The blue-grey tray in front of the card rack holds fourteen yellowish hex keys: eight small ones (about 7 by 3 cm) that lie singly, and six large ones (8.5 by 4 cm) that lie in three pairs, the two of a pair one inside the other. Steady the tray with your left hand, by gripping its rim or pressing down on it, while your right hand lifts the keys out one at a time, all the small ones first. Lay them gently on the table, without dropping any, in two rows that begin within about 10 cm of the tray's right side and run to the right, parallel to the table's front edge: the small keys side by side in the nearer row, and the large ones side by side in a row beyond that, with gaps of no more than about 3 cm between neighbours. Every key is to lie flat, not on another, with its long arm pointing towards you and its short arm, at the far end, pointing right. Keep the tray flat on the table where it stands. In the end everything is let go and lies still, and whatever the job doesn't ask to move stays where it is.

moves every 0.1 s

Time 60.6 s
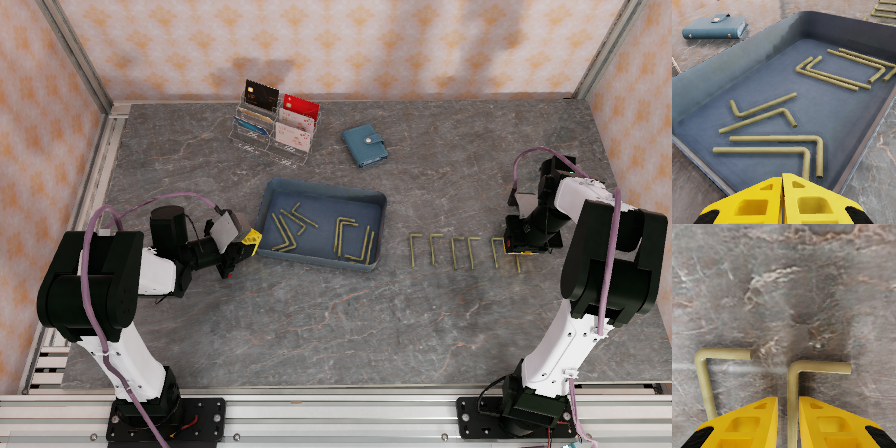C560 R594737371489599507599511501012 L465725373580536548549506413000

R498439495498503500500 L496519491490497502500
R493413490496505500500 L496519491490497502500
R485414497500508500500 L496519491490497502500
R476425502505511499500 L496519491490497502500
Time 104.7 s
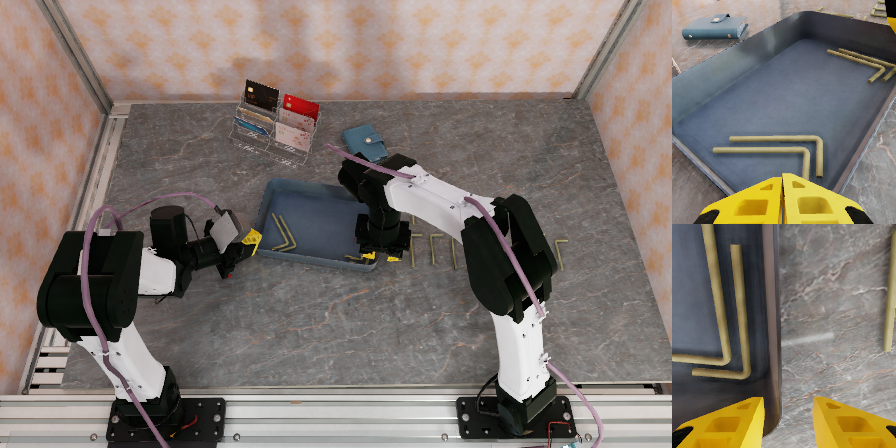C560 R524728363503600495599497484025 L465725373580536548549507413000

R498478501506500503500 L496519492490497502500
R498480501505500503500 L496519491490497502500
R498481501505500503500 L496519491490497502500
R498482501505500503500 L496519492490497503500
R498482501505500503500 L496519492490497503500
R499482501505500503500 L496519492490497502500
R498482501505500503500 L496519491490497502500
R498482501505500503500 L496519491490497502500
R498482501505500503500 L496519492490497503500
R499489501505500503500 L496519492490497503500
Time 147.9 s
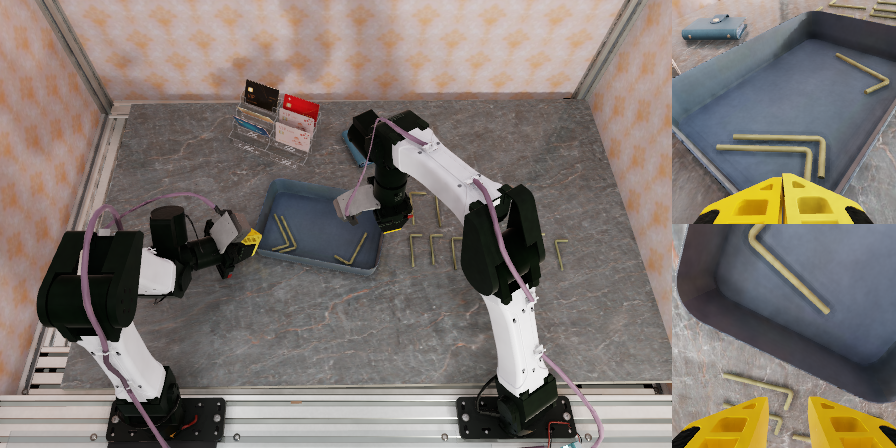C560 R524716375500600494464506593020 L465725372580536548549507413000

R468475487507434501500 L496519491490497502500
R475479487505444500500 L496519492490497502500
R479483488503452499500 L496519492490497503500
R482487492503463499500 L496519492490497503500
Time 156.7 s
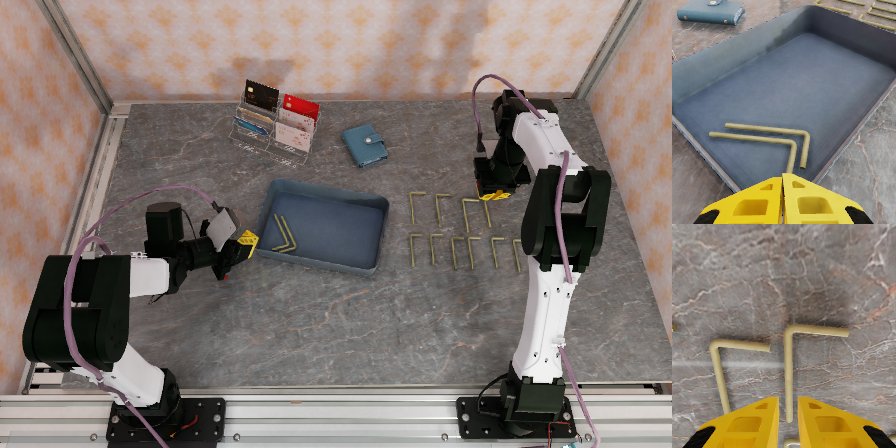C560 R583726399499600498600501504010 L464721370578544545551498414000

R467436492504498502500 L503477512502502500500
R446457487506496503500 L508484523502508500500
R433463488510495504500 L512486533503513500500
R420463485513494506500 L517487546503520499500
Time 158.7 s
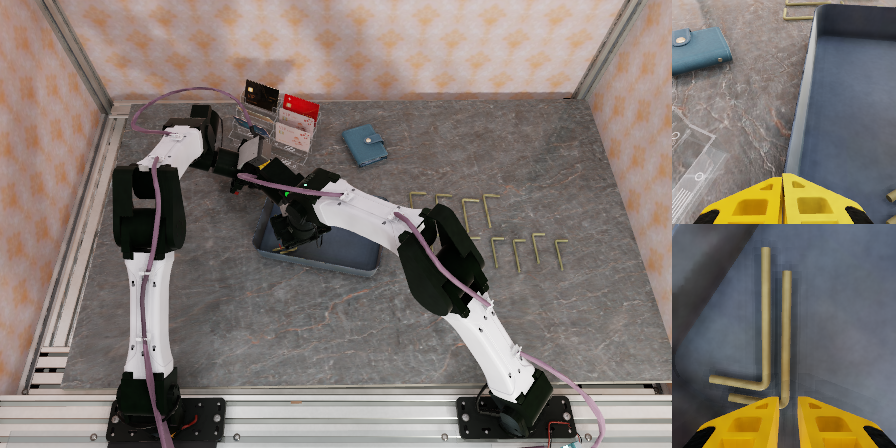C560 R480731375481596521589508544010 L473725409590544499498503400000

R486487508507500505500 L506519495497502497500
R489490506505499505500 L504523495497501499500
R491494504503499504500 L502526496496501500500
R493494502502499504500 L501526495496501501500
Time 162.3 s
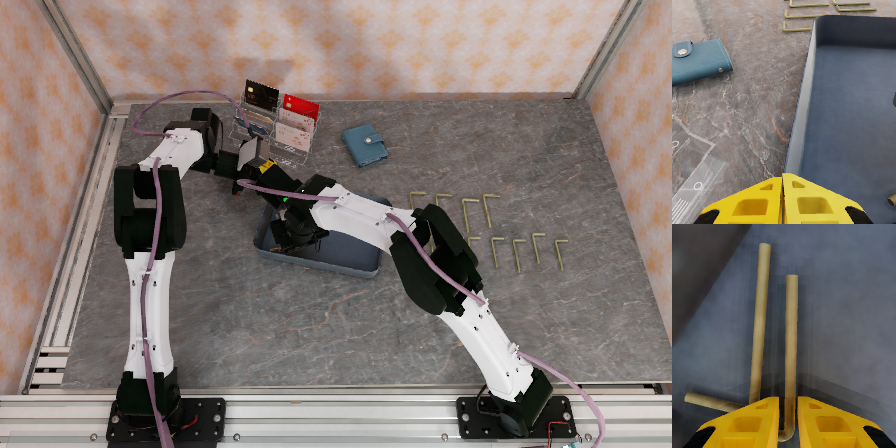C560 R479737375481596521590508543010 L474725409592539499498504400000

R499520498498499498500 L501526495496501504500
R499524495497498497500 L501526495496501504500
R499524495497498497500 L501526495496501504500
R500524495497498497500 L501526495496501504500
R501524496497498497500 L501526495496501504500
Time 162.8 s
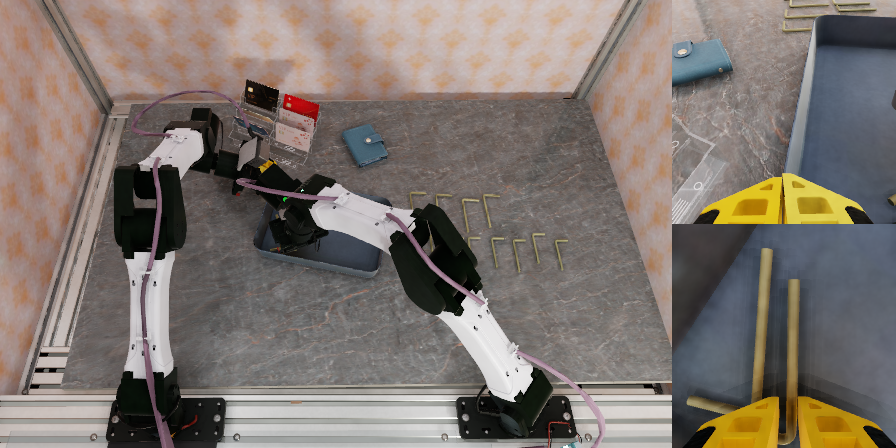C560 R479737376481596521590508543010 L474725409592539499498504400000

R502524495497498497500 L501526495496501504500
R502524495497498497500 L501526495496501504500
R501524495497498497500 L501526495496501504500
R502524495497498497500 L501526495496501504500
R502524495497498497500 L501526495496501504500
R502525496497498497490 L501526495496501504500
R501526495497498497490 L501526495496501504500
R500503496498499499500 L501526495496501504500
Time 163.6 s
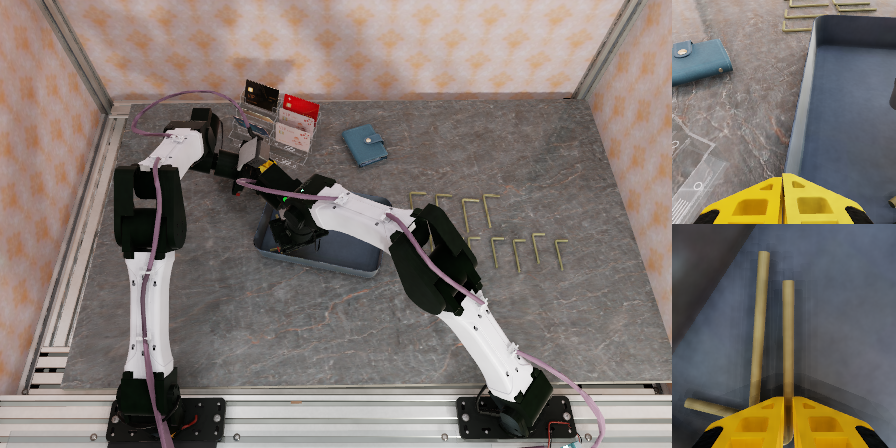C560 R479737376481596522590508543004 L474725409592539499498504400000

R499480498500500500500 L501526495496501504500
R507453494498498497500 L501526495496501504500
R514426490496495495496 L501526495496501504500
R515420498499491499496 L501526495496501504500
R517429504503487503496 L501526495496501504500
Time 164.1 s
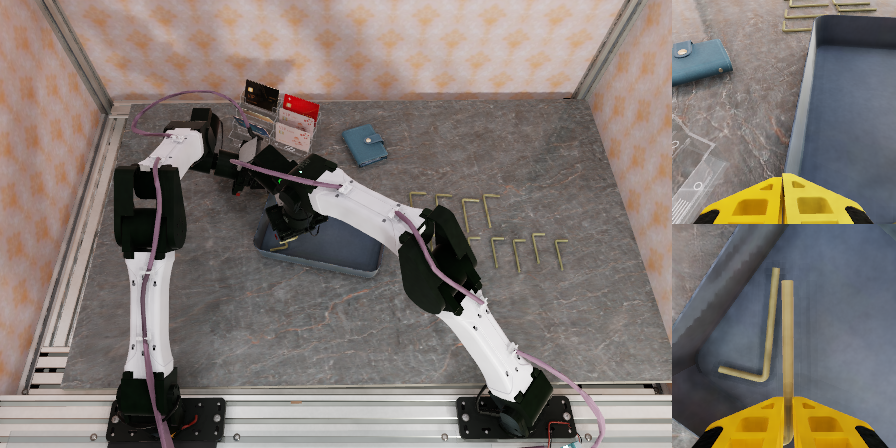C560 R480724377483597520589506546004 L474725409592539499498504400000

R536451506503482503496 L501526495496501504500
R548457508505478503496 L501526495496501504500
R562458509506473504496 L501526495496501504500
R565456514509469506496 L501526495496501504500
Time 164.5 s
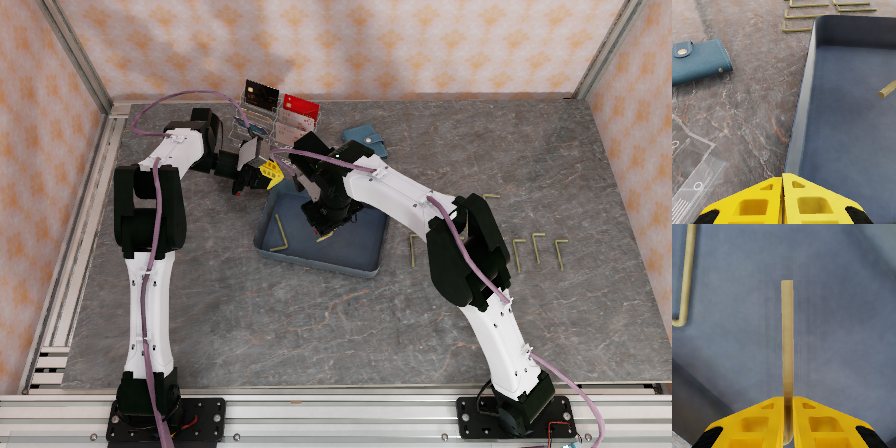C560 R500723378486598512581504559004 L474725409592539499498504400000

R572457516510466507496 L501526495496501504500
R576460516510464507496 L501526495496501504500
R580463515510462507496 L501526495496501504500
R581466514510461506496 L501526495496501504500
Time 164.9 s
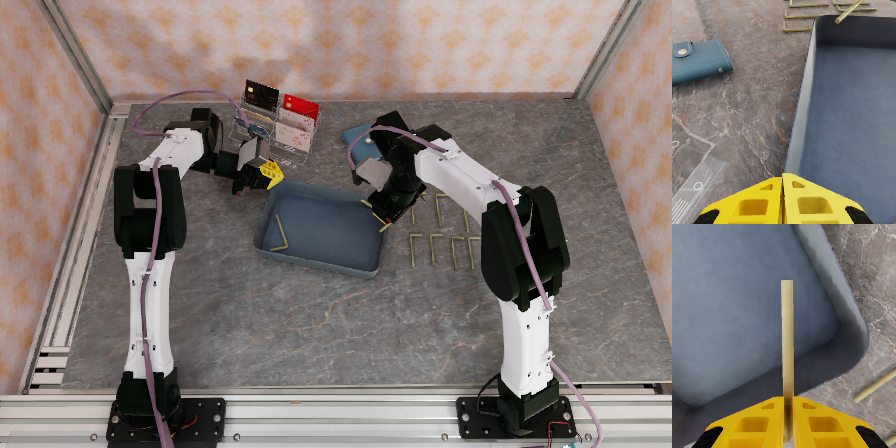C560 R530721383483598507564505577004 L474725409592539499498504400000

R581468512510460506496 L501526495495501504500
R581469509509460505496 L501526495496501504500
R582470504508461504496 L501526495496501504500
R582470502507461504496 L501526495496501504500
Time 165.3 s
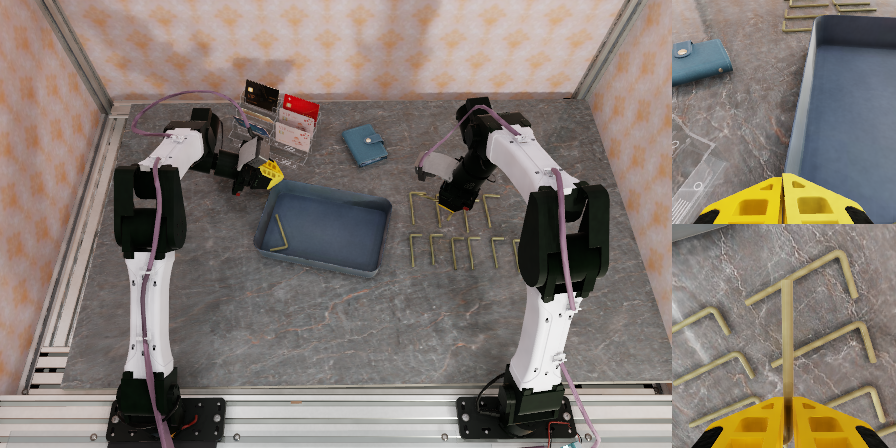C560 R558720389479598506543504590004 L474725409592539499498504400000

R578470504507463504496 L501526495495501504500
R575474507506464505496 L501526495496501504500
R567484504503468504496 L501526495496501504500
R560489501501471504496 L501526495496501504500
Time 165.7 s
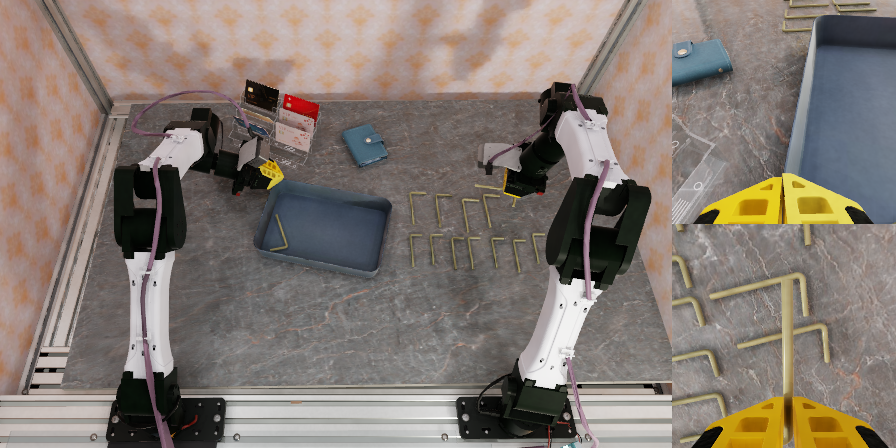C560 R591717395478597506517498599004 L474725409592539499498504400000

R545497499499476505496 L501526495496501504500
R535504499498480506496 L501526495496501504500
R521515497494485507496 L501526495496501504500
R511522495492489508496 L501526495496501504500
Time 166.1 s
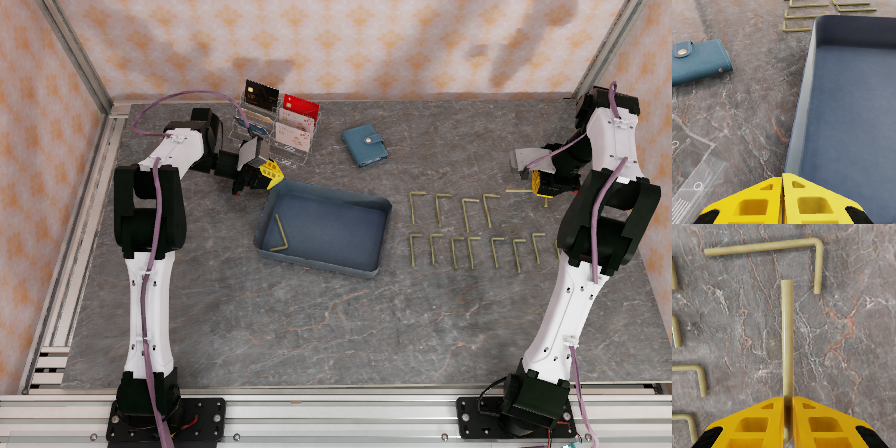C560 R606722398477597501503500600004 L474725409592539499498504400000

R502521495492492507496 L501526495496501504500
R497517495493494507496 L501526495496501504500
R495508497496496505496 L501526495496501504500
R495503497498497505496 L501526495496501504500
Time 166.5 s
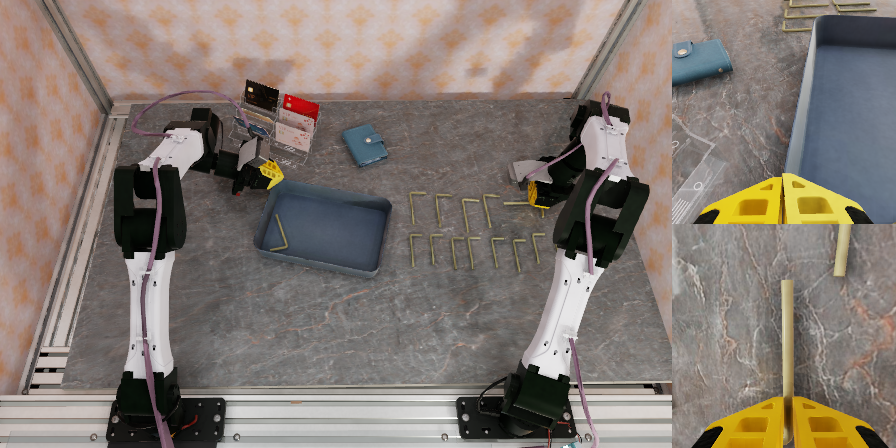C560 R609735398473596492498508600004 L474725409592539499498504400000

R494497496499498504496 L501526495496501504500
R495495498500498504496 L501526495495501504500
R495496498501499503496 L501526495496501504500
R495498498501499503496 L501526495496501504500
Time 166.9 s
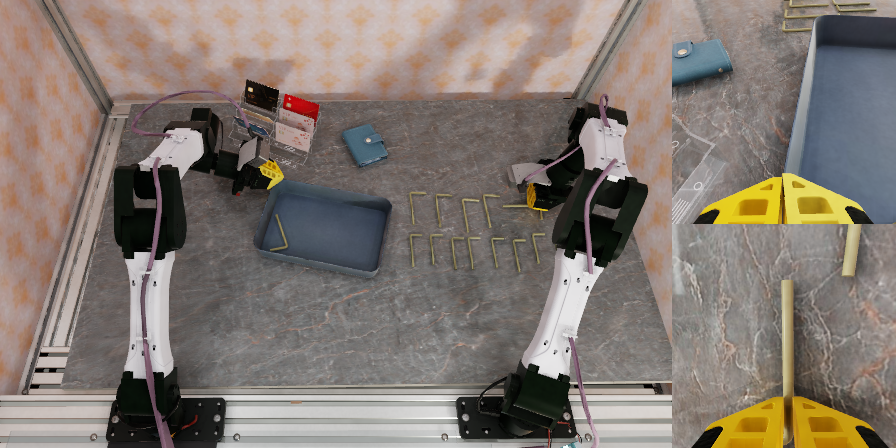C560 R608737398472596490498509600004 L474725409592539499498504400000

R494500497500499503496 L501526495496501504500
R492503496499499502496 L501526495496501504500
R493503496 L501526495496501504500
R493503496 L501526495496501504500
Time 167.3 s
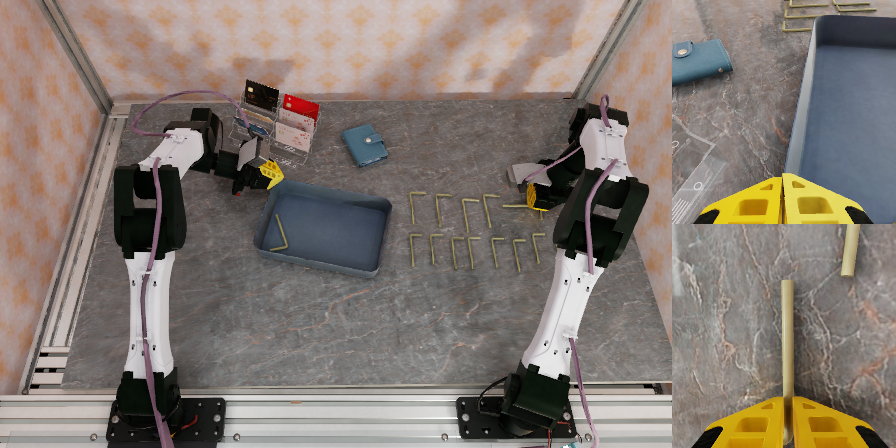C560 R608737398472596491498509600004 L474725409592539499498504400000

R495502496 L501526495496501504500
R495502496 L501526495496501504500
R495502496 L501526495496501504500
R495502496 L501526495496501504500
R494502496 L501526495496501504500
R495503496 L501526495496501504500
R497495498499499501514 L501526495496501504500
R499487499500500500506 L501526495496501504500
R499477500502500500508 L501526495496501504500
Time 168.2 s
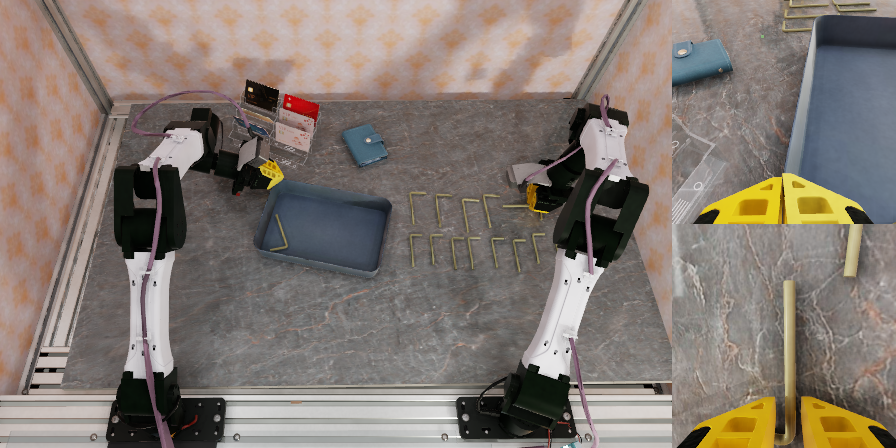C560 R608737398472596491498509600012 L474725409592539499498504400000

R499467501504501499500 L501526495496501504500
R500447500505511496513 L501526495496501504500
R500428499505520494511 L501526495496501504500
R503427499502535490506 L501526495496501504500
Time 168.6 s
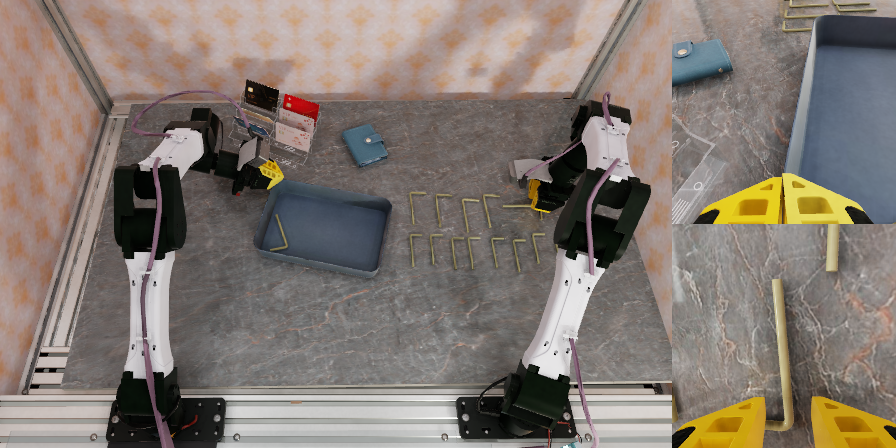C560 R609735398473596492505509599024 L474725409592539499498504400000

R505434497499546489500 L501526495496501504500
R505450493494557489500 L501526495496501504500
R505466489491565489500 L501526495496501504500
R506473489492571489500 L501526495496501504500
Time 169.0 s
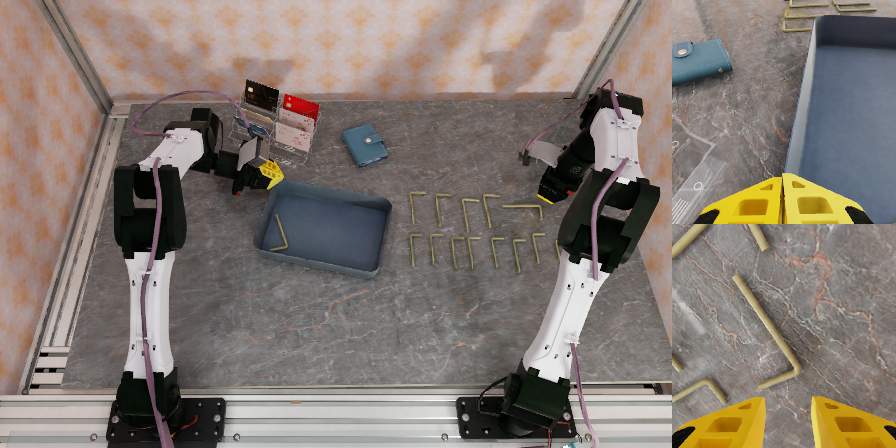C560 R612726397483598497559513579024 L474725409592539499498504400000

R507472493495575487500 L501526495496501504500
R507473500501571486500 L501526495496501504500
R507477504505568485500 L501526495496501504500
R505487504506555487500 L501526495496501504500
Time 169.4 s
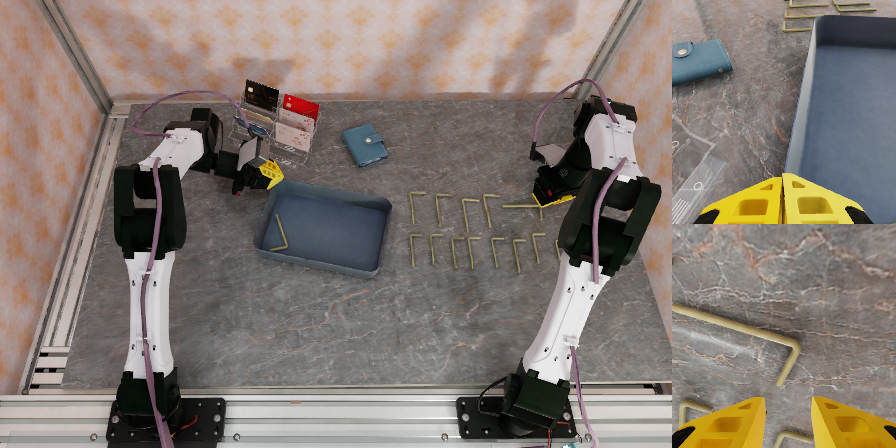C560 R613729394492600495597509524024 L474725409592539499498504400000

R504495505507544489500 L501526495496501504500
R503498506507530491500 L501526495496501504500
R502496506508520492500 L501526495496501504500
R501490508508511494500 L501526495496501504500
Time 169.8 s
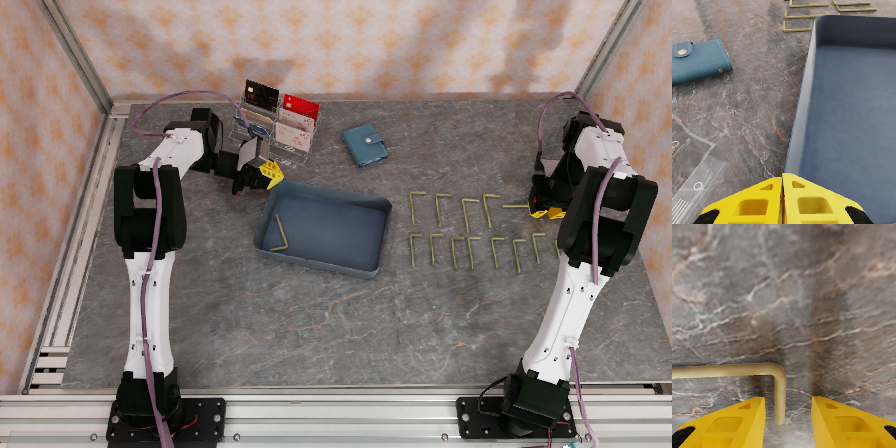C560 R614737392496600494600503493024 L474725409592539499498504400000

R500487508508505495500 L501526495496501504500
R499489507507501496500 L501526495496501504500
R499492505505500497500 L501526495496501504500
R499494505504499497500 L501526495496501504500
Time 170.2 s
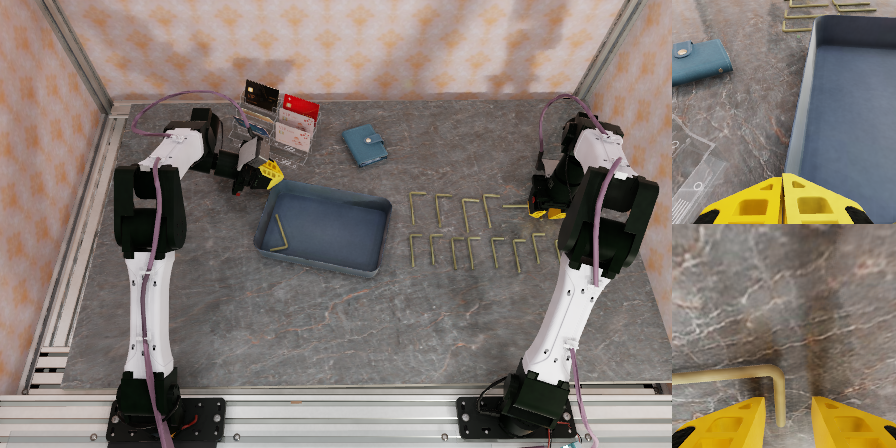C560 R614737392498600496599502490024 L474725409592539499498504400000

R499497505504499497500 L501526495496501504500
R498499504503499498500 L501526495496501504500
R497502503503499499500 L501526495496501504500
R497502503 L501526495496501504500
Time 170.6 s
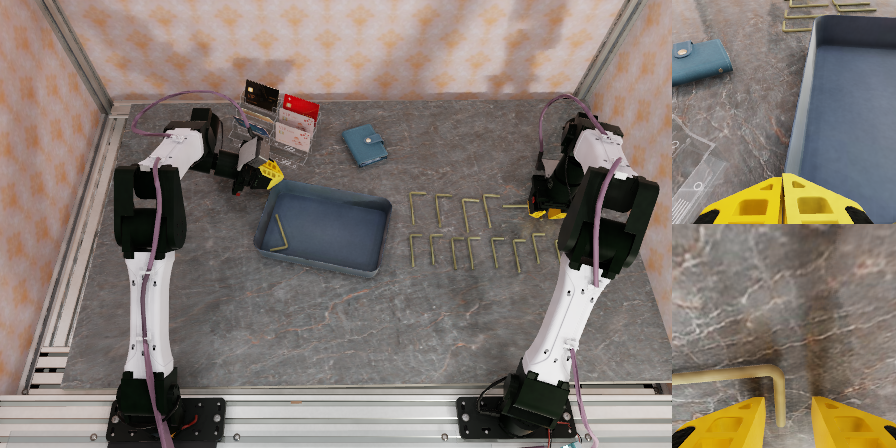C560 R614737392498600497599502490024 L474725409592539499498504400000

R497502503 L501526495496501504500
R497502503 L501526495496501504500
R497502503 L501526495496501504500
R497502503 L501526495496501504500
R497502503 L501526495496501504500
R497502503 L501526495496501504500
R497502503 L501526495496501504500
R497502503502499500475 L501526495496501504500
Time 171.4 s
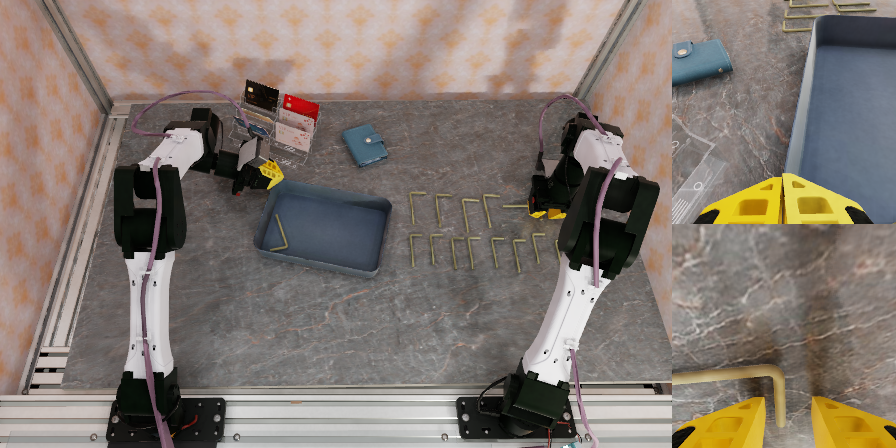C560 R614737392498600497599502490024 L474725409592539499498504400000

R497503503502499500475 L501526495496501504500
R496504502502499500491 L501526495496501504500
R496505501 L501526495496501504500
R497490500500499501500 L501526495496501504500
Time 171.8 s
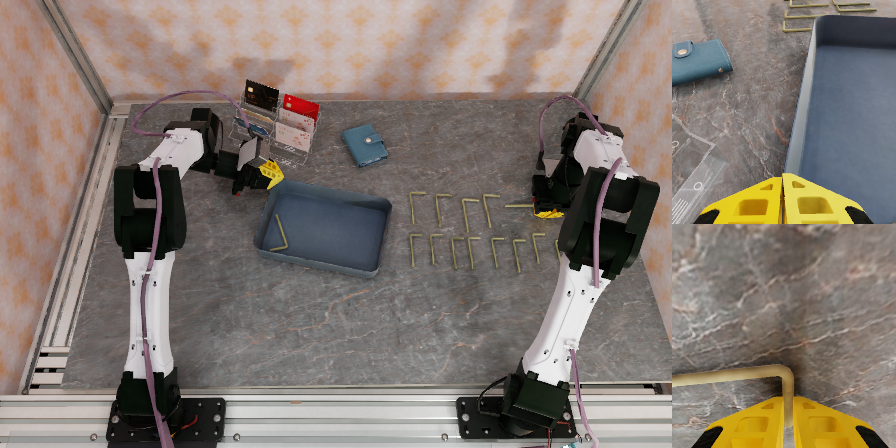C560 R614737393499600498599500490004 L474725409592539499498504400000

R498476498 L501526495495501504500
R494450495496485502496 L501526495495501504500
R489425492494470503496 L501526495496501504500
R486431501497451502496 L501526495496501504500
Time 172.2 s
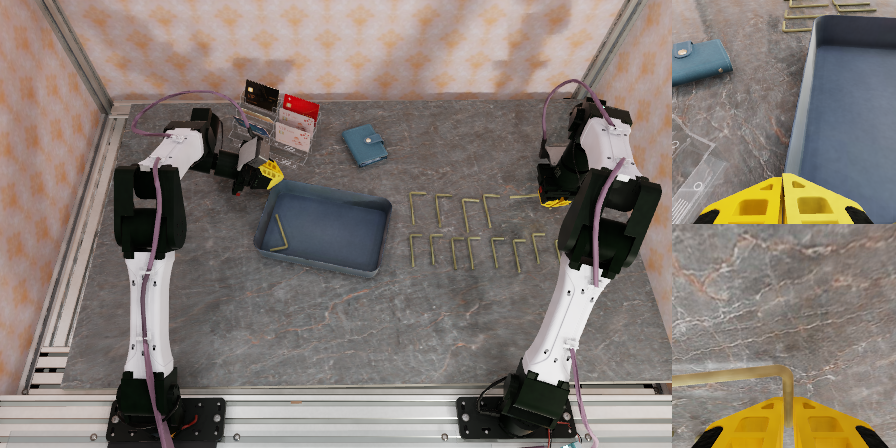C560 R615726396500600499600500503004 L474725409592539499498504400000

R481453504499437501496 L501526495496501504500
R475478503496425502496 L501526495496501504500
R474490507496417501496 L501526495496501504500
R476493514499416500496 L501526495496501504500
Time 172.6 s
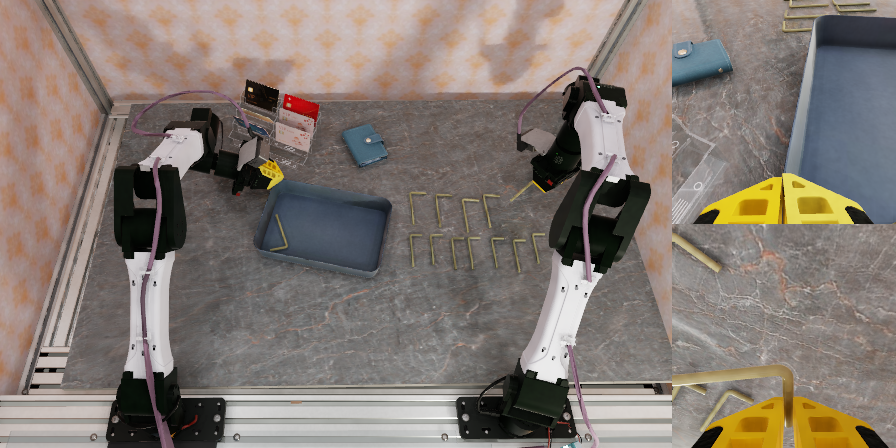C560 R609721400500600498576501565004 L474725409592539499498504400000

R478493517501418500496 L501526495496501504500
R482500518503432499496 L501526495496501504500
R485509517504445499496 L501526495496501504500
R488517511502462499496 L501526495496501504500
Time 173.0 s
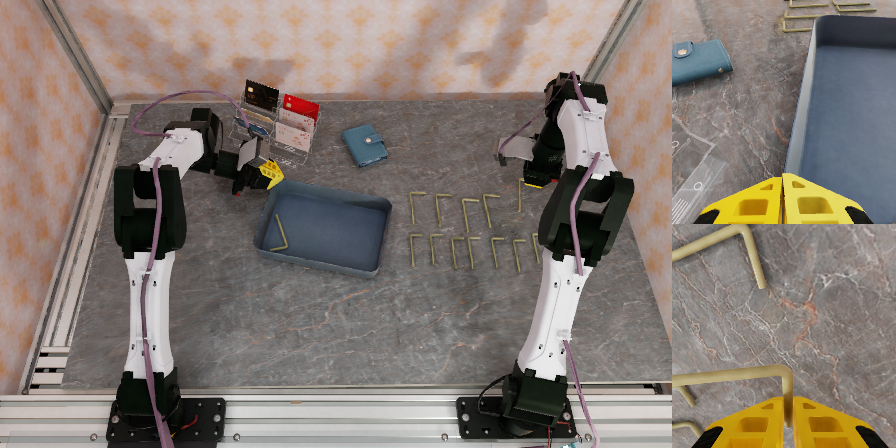C560 R605724405500600500524500597004 L474725409592539499498504400000

R490523508502474500496 L501526495496501504500
R492523504501484500496 L501526495496501504500
R493519501501491500496 L501526495496501504500
R494510503502494500496 L501526495496501504500
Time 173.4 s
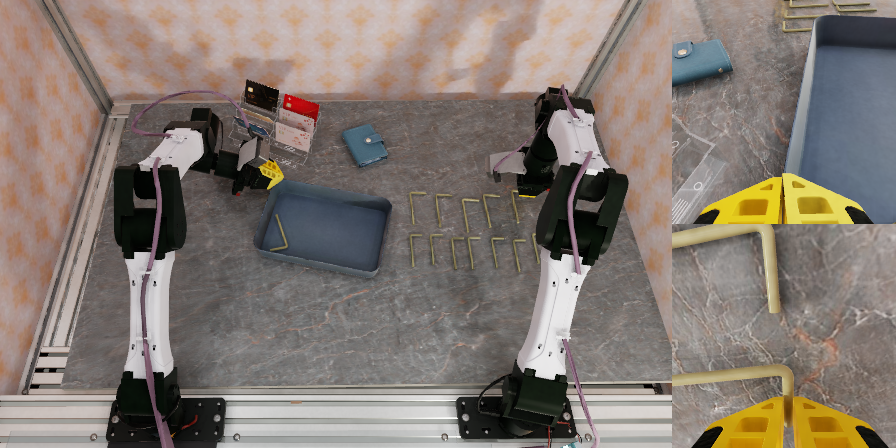C560 R604734405500600498511502599004 L474725409592539499498504400000

R494505503502496500496 L501526495496501504500
R494502503502496500496 L501526495496501504500
R494502502501496500496 L501526495496501504500
R495503499500497501496 L501526495496501504500
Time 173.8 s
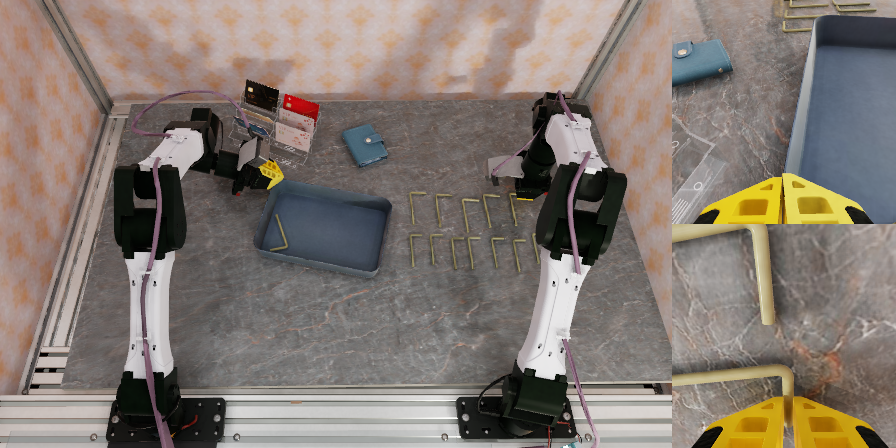C560 R604737405500600499510501599004 L474725409592539499498504400000

R496503498499499501496 L501526495496501504500
R496502497 L501526495496501504500
R496502497 L501526495496501504500
R496502497 L501526495496501504500
R496501497 L501526495496501504500
R496502497 L501526495496501504500
R496501497 L501526495496501504500
R496501498 L501526495496501504500
R496501498 L501526495496501504500
R496502497 L501526495496501504500
R496502497 L501526495496501504500
R496501498 L501526495496501504500
R498494498499499500514 L501526495496501504500
R499487499500500500506 L501526495496501504500
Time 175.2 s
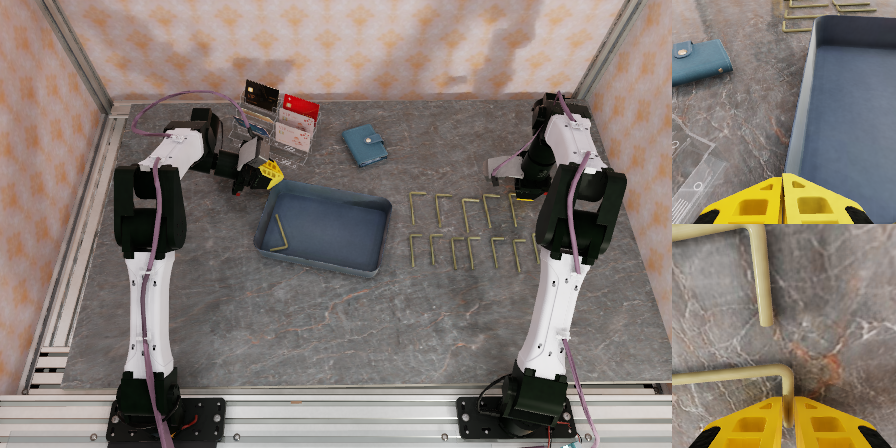C560 R604737405500600499510501599006 L474725409592539499498504400000

R499476500501500500507 L501526495496501504500
R499465500 L501526495496501504500
R494439495502502500512 L501526495496501504500
R489418488501504500510 L501526495495501504500
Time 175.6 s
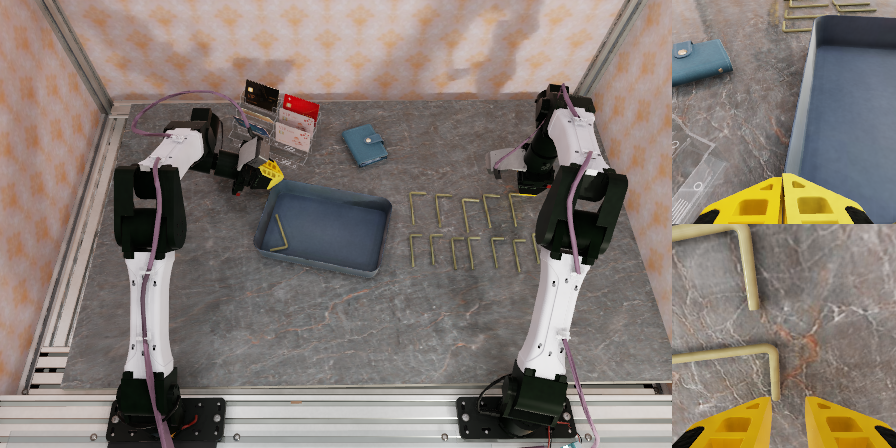C560 R604731407501600501511499599020 L474725409592539499498504400000

R480425489504508501506 L501526495496501504500
R473434494508511501500 L501526495496501504500
R454450491508515503500 L501526495496501504500
R440460489508518504500 L501526495496501504500
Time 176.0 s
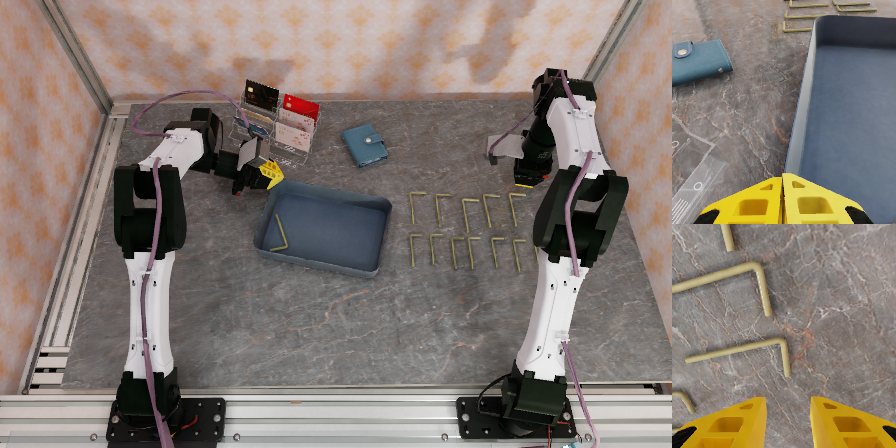C560 R597721405501600502522498597023 L474725409592539499498504400000

R425465487510523506500 L501526495496501504500
R416466488512527507500 L501526495496501504500
R408465487513530508500 L501526495496501504500
R404464488514532509500 L501526495496501504500
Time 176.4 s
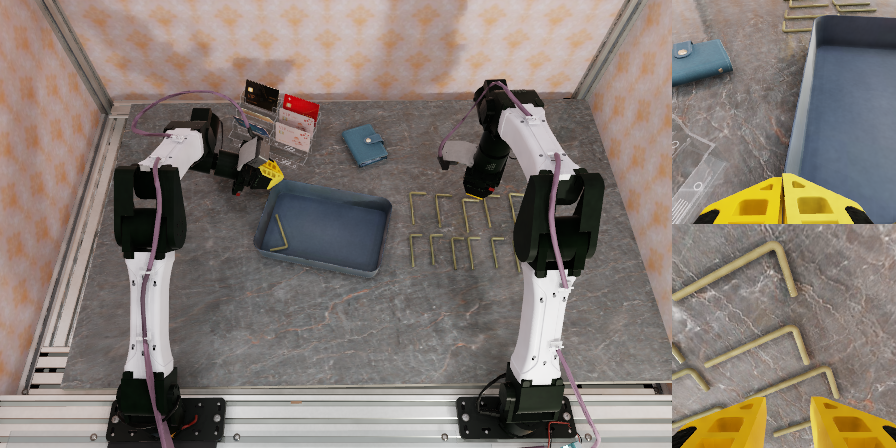C560 R575721399500600502539498592023 L474725409592539499498504400000

R401465486514533511500 L501526495496501504500
R401467484513534512500 L501526495496501504500
R402468484512534513500 L501526495496501504500
R403468484512534513500 L501526495496501504500
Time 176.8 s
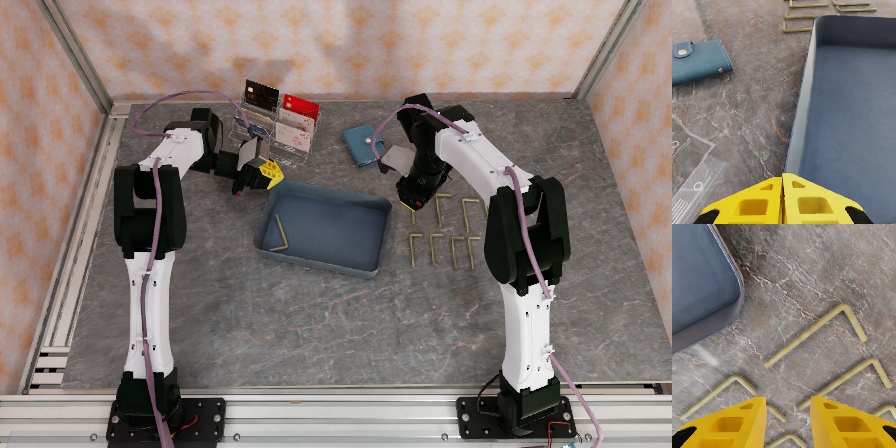C560 R539721391496600509564496577023 L474725409592539499498504400000

R404468483511534513500 L501526495496501504500
R405468483510533513500 L501526495496501504500
R407469488510532514500 L501526495496501504500
R408475492509530513500 L501526495496501504500
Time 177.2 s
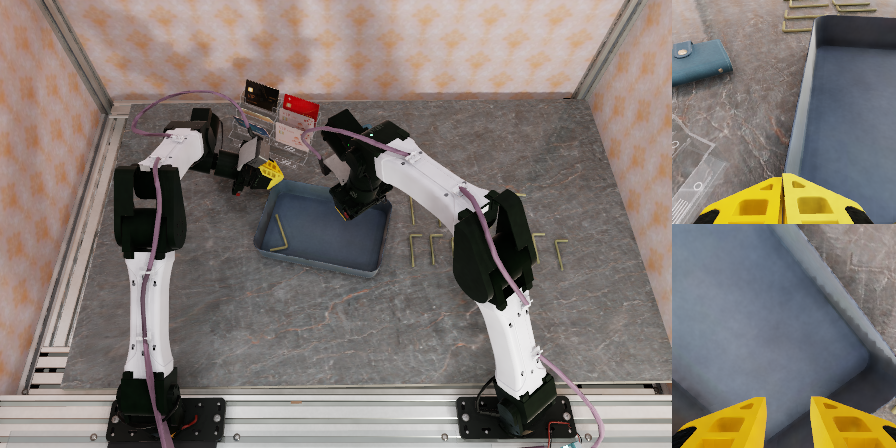C560 R510716383489598516580499561023 L474725409592539499498504400000

R417491493507527512500 L501526495496501504500
R423502493506524511500 L501526495496501504500
R439512493505519509500 L501526495496501504500
R447517499505515509500 L501526495496501504500
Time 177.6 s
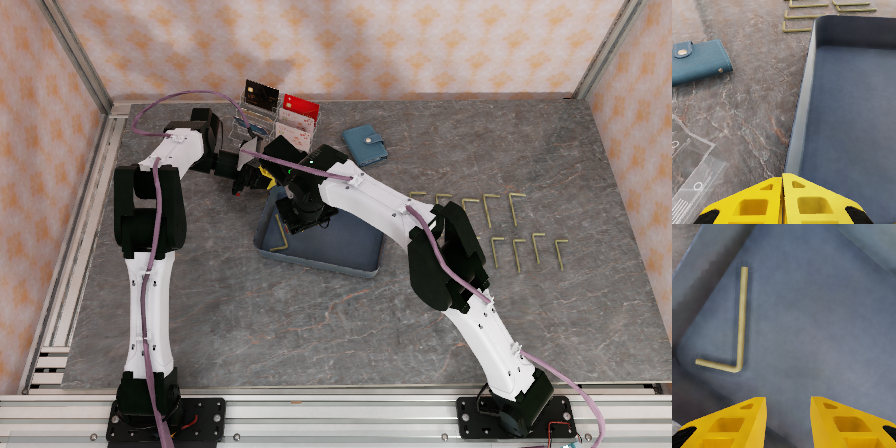C560 R483724378486597520590505542023 L474725409592539499498504400000

R462516503506510507500 L501526495496501504500
R470512506506507506500 L501526495496501504500
R479505507506505505500 L501526495496501504500
R482501507506503505500 L501526495496501504500
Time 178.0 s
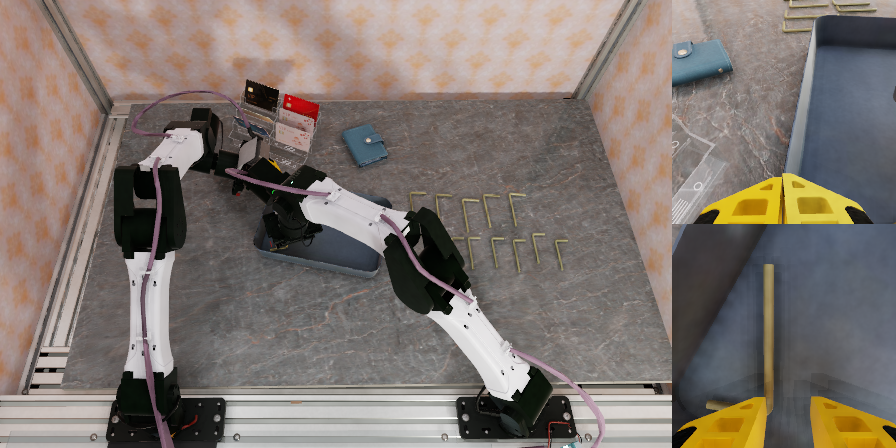C560 R477735376486597520593506536023 L474725409592539499498504400000

R486496507507501505500 L501526495496501504500
R488494506506500504500 L501526495496501504500
R491495504505500503500 L501526495496501504500
R492495503505500502500 L501526495495501504500
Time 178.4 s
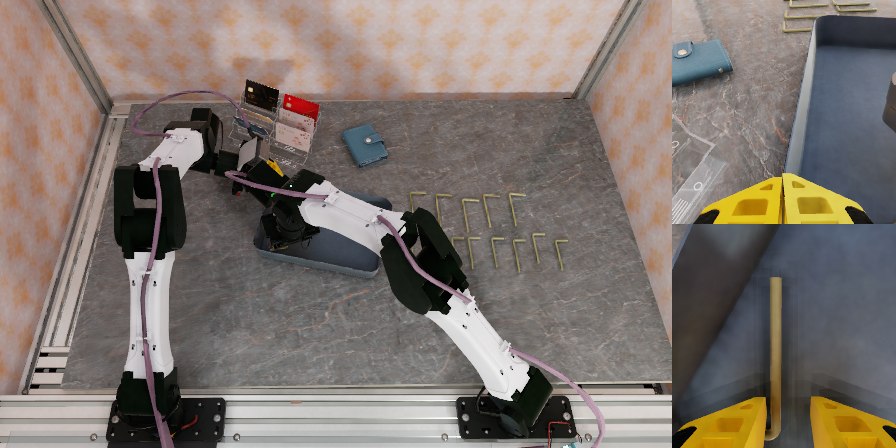C560 R476736378484596522593507535023 L474725409592539499498504400000

R494499501503500502500 L501526495496501504500
R496502499502500502500 L501526495496501504500
R496501499 L501526495496501504500
R496501499 L501526495496501504500
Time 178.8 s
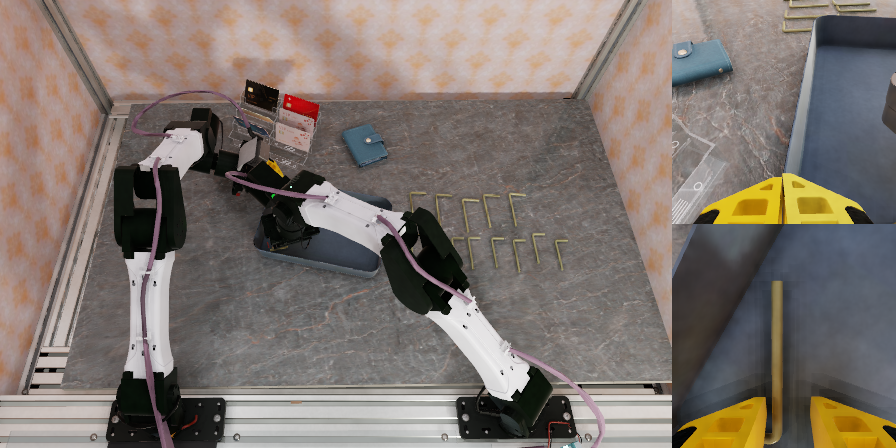C560 R475736378484596523593508535023 L474725409592539499498504400000

R496501499 L501526495496501504500
R495501499 L501526495496501504500
R496501499 L501526495496501504500
R496501499 L501526495496501504500
R496501499 L501526495496501504500
R496501499 L501526495496501504500
R496502499501499501477 L501526495496501504500
R495502499501499501477 L501526495496501504500
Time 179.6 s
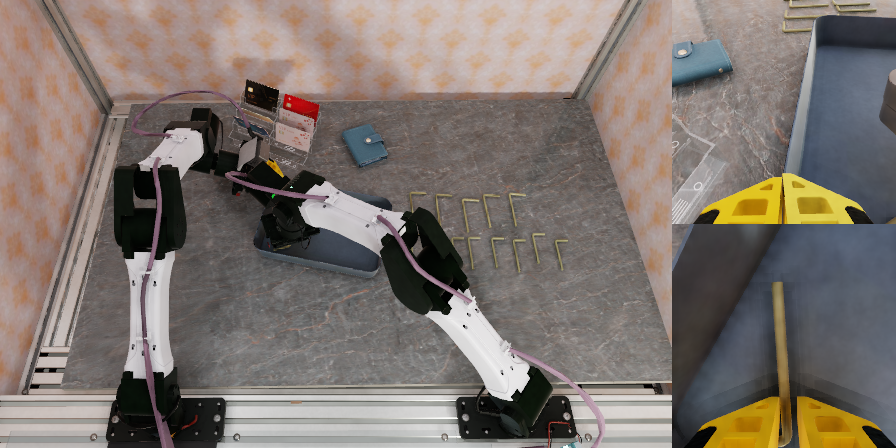C560 R476737378484596524593507535007 L474725409592539499498504400000

R495503498501499502491 L501526495496501504500
R495503498 L501526495496501504500
R498491497500499501500 L501526495496501504500
R500478497499500500500 L501526495496501504500
R506450493498500498496 L501526495496501504500
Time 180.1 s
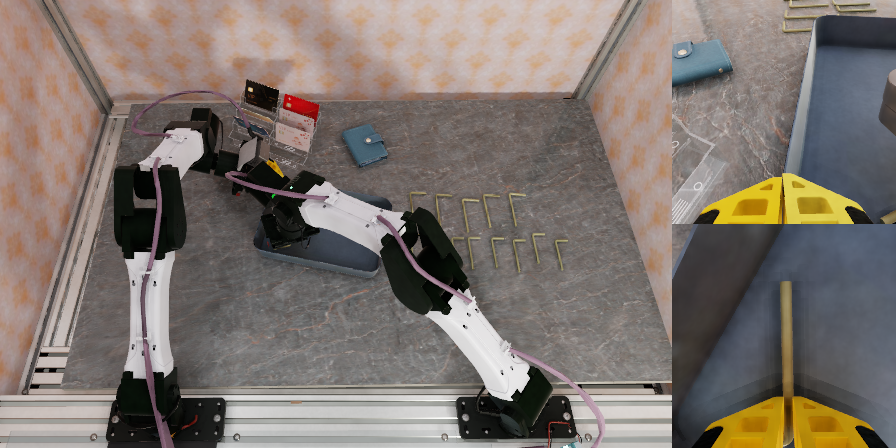C560 R476737378484596524593507535004 L474725409592539499498504400000

R512422489497501497496 L501526495496501504500
R509417496500504502496 L501526495496501504500
R508428502503507505496 L501526495496501504500
R521456503503513504496 L501526495496501504500
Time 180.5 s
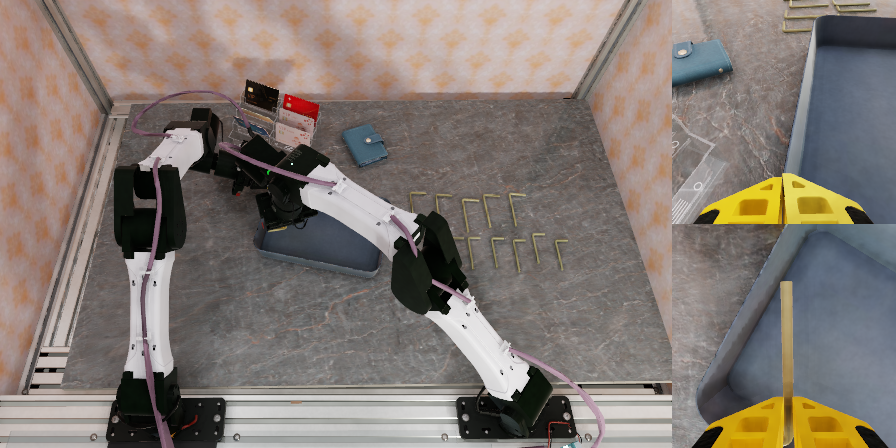C560 R475719379484596524594508532004 L474725409592539499498504400000

R530466506504518504496 L501526495496501504500
R550466510505526504496 L501526495496501504500
R558455519509532507496 L501526495496501504500
R569448523512538508496 L501526495496501504500
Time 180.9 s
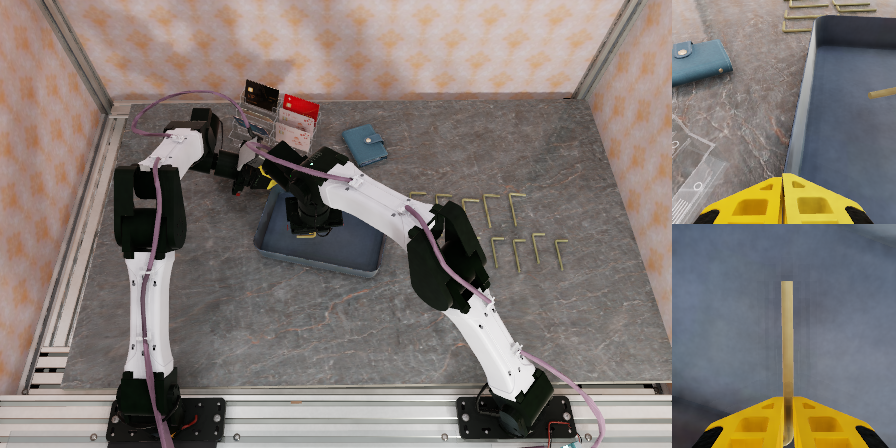C560 R493723378496598520600503508004 L474725409592539499498504400000

R577448524514542507496 L501526495496501504500
R585454521513545505496 L501526495496501504500
R590461519512546504496 L501526495496501504500
R594465518511547503496 L501526495496501504500
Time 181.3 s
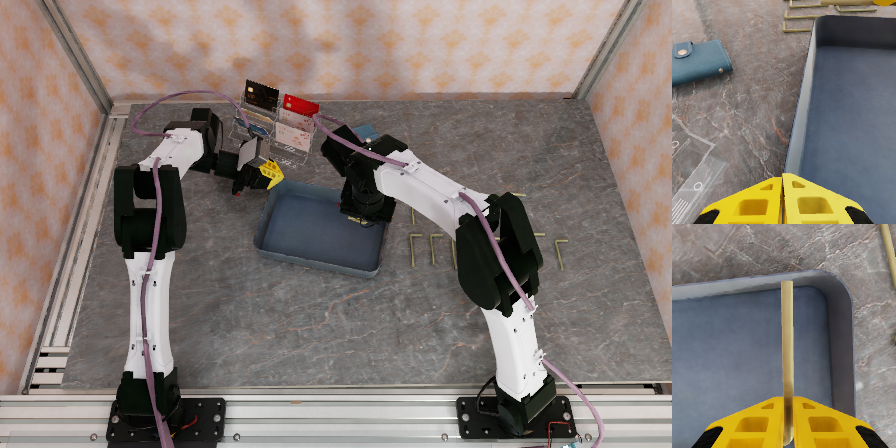C560 R522719382507597523593502464004 L474725409592539499498504400000

R596467517511548501496 L501526495496501504500
R597467516511548500496 L501526495496501504500
R597468513510547499496 L501526495496501504500
R597469509509547499496 L501526495496501504500
